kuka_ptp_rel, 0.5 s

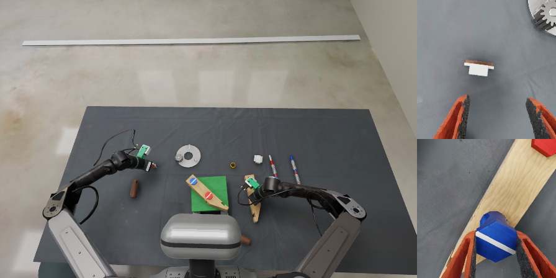R joints 22 129 -53 -26 -78 40, 370 -239 81, 12 10 -99, 60 -80 -1, 32. L joints -28 131 -83 17 57 -29, 534 294 116, 33 -23 -92, -40 -91 8, 49. Camera 52 -24 1212, 50 1 -87, -1 -100 -2

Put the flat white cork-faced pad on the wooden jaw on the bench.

R: GRIP(0.0)
L: PTP_REL {A1 0.87, A2 -1.54, A3 1.01, A4 2.79, A5 -2.46, A6 1.60}
L: GRIP(50.2)
